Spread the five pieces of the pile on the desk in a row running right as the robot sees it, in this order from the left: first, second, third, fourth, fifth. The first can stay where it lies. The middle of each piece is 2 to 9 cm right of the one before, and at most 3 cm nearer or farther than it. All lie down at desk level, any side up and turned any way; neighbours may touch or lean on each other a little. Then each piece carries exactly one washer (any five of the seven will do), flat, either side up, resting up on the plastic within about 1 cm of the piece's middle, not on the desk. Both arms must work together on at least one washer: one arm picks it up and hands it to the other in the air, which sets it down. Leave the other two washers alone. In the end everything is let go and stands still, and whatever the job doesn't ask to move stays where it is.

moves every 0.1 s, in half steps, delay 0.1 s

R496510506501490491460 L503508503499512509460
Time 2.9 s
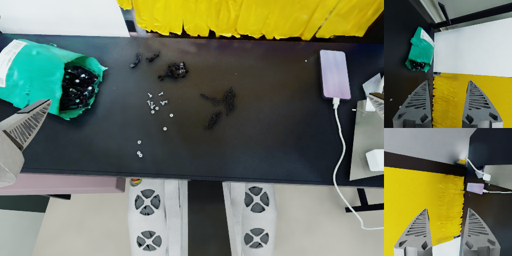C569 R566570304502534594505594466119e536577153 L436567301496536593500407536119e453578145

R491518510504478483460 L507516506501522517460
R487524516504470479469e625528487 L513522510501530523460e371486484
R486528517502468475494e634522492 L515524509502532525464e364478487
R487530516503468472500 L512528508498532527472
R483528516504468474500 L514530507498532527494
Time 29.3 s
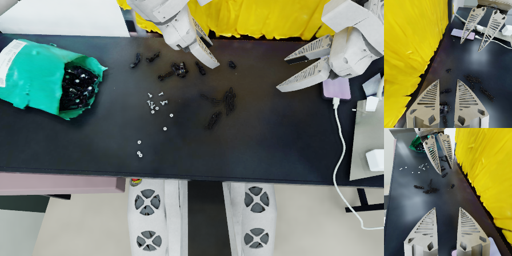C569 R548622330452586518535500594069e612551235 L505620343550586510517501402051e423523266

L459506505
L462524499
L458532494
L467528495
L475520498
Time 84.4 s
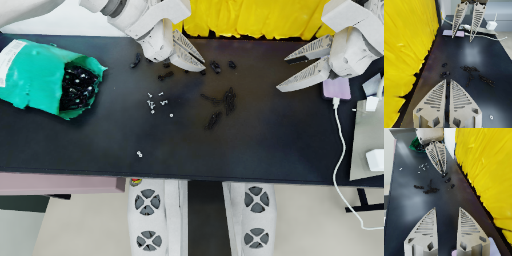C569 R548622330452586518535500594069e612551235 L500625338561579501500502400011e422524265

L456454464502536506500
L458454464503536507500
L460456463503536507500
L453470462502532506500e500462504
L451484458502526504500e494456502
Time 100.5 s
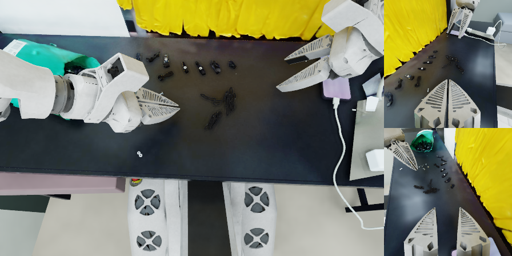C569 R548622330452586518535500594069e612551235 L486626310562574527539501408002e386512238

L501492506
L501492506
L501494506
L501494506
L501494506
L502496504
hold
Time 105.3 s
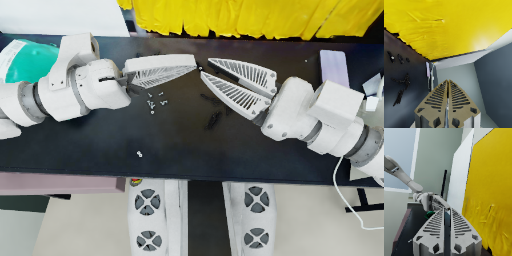C569 R500585310412493547548484586017e605576190 L496585314597496523500402483002e392528243

R492498506
R491498508
R490500507
R490500507
R491500508
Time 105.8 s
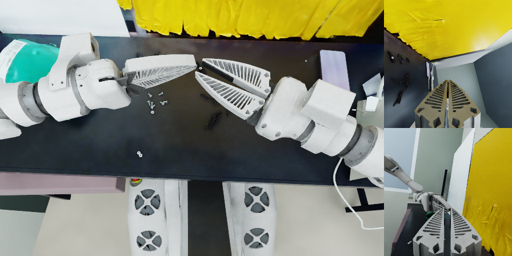C569 R498586310412493547547484587017e603577191 L496585314597496523500402483002e392528243

R491498508
R495500509
R496500506
R496500506
R498500505
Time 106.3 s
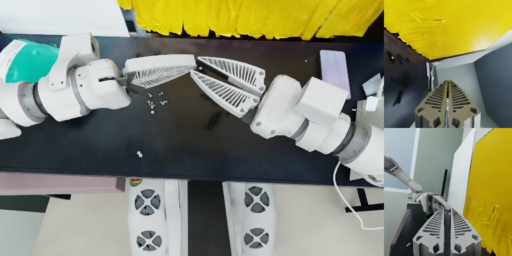C569 R496586311412493547547484587017e602578192 L496585314597496523500402483002e392528243

hold
hold
hold
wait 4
R500500500500500500495
R500500500500500500495
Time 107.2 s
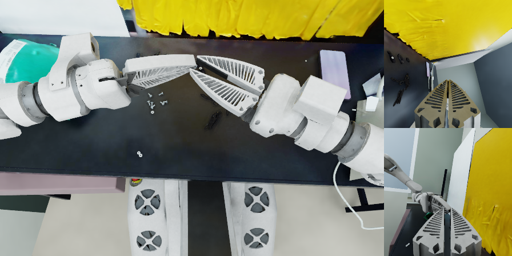C569 R496586312412493547547484586015e602578192 L496585314597496523500402483002e392528243

R500500500500500500495
R500500500500500500495
R500500500500500500495
R499500498500500500495
R499500498500500500495
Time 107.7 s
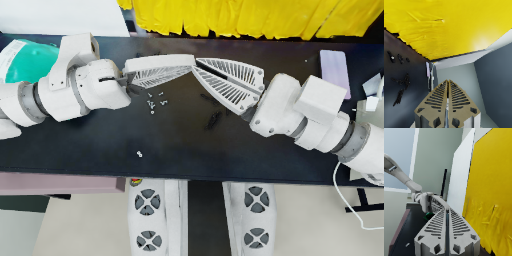C569 R496586312412493547548484586007e602578192 L496585314597496523500402483002e392528243

R499500498500500500495
R499500498500500500508
hold
hold
hold
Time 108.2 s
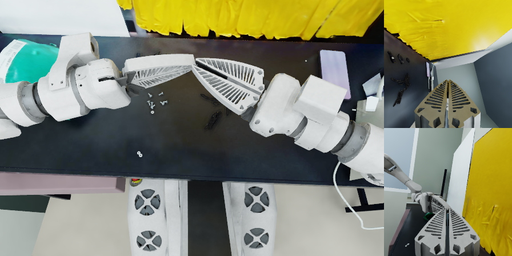C569 R496586312412493547548484586006e602578192 L495584314597496524500402483002e392528243

L502500499500502500511
L502500499500502500511
L501498497500502500508
L501496497
L501496497
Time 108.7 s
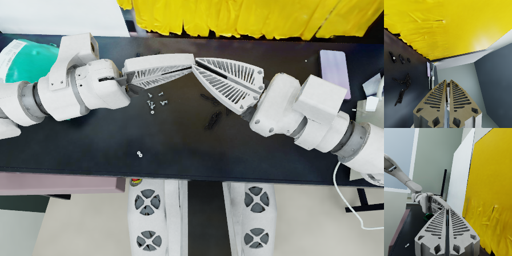C569 R495585312412493547548484586006e603577192 L495585314597497524501402483011e391527242

L502496499
R514504492496498491500 L491496504503498512500
R524506485490498482500 L481496511508498523500
R532518497486498473500 L465496520513496529500
R531532511482498469500 L460504519515494535500
R524534526483500466500 L464516513516494537500
R516528537486500467500 L469522509515494535500
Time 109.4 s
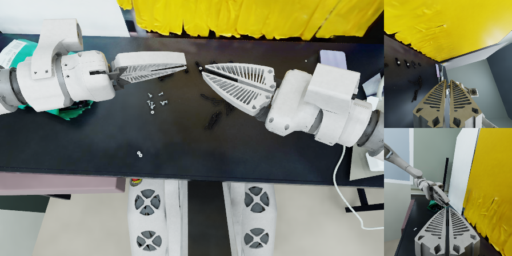C569 R501592312412518545543485589006e612568197 L490588316594519527526407475012e385519236

R510524544486498467500 L474528505513494536500
R508524544484498468500 L475530502513496536500
R509520546485500470500 L477530501515496535500
R507518547487500469500 L479532502516494537500
R505514548487498469500 L480530500515494535500
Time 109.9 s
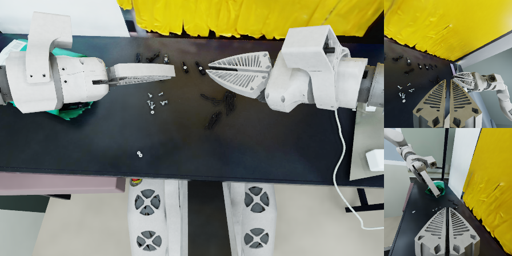C569 R503602320422549538537488592006e612563215 L485597316583545535555423467012e380512227

R507512551487498469500 L478530501515496535500
R509510555487500469500 L478532501513496536500
R506508554487500469500 L481530502513496536500
R504508555487500469500 L481530502515496535500
R504508555487498471500 L481530502515496535500
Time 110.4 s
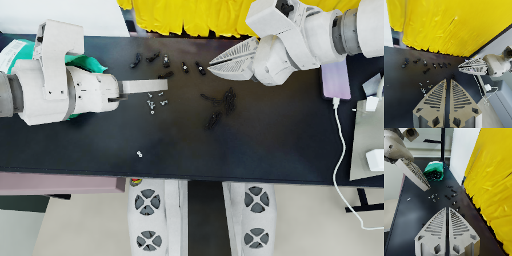C569 R506611328437572528533492594006e603559236 L481606315566562543575446463012e378510223

R504506555487498471500 L482532499513496536500
R504506555487500471500 L483534496513496536500
R500506555487500471500 L487536495513496536500
R499508553487500469500 L490538491512496534500
R499508553487498469500 L492538491512496534500e513534529
